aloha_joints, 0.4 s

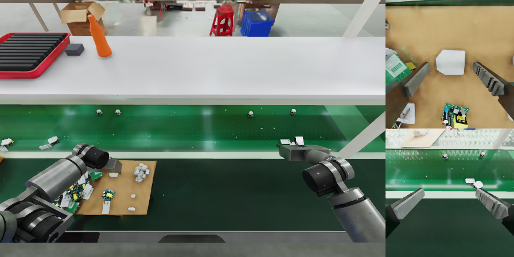R joints 110 -90 70 84 -10 -58 -157, 534 -420 216, 73 0 -68, 0 -100 0, 77. L joints -112 -94 112 -48 -1 58 -19, 503 398 30, 21 -1 -98, -5 -100 0, 63. Torso joints 80. Base. Camera 82 -2 881, 64 0 -77, 0 -100 0
[-1.953, -1.632, 1.955, -0.837, -0.024, 1.018, -0.324, 0.81, 1.911, -1.564, 1.229, 1.458, -0.178, -1.011, -2.742, 0.99, 0.080, 0.000, 0.000, 0.000]

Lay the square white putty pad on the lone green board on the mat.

[-1.968, -1.634, 1.956, -0.803, -0.029, 0.998, -0.324, 0.80, 1.911, -1.564, 1.229, 1.458, -0.178, -1.011, -2.742, 0.99, 0.080, 0.000, 0.000, 0.000]
